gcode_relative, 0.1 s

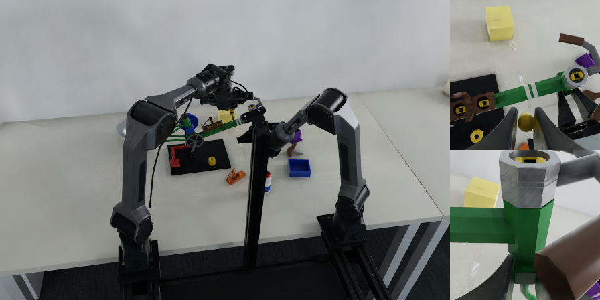R 397 -124 127, 92 -9 -39, 3 -96 29, 16. L 374 -21 236, 51 -29 -81, -26 -95 18, 13. Camera -688 184 1000, 74 -13 -66, -16 -99 2

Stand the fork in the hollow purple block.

T1 G91 G1 X0.0 Y0.0 Z0.0 A0.0 B0.0 C0.0 S0.0
T2 G91 G1 X-5.9 Y7.8 Z-10.8 A1.2 B0.1 C-0.6 S0.0
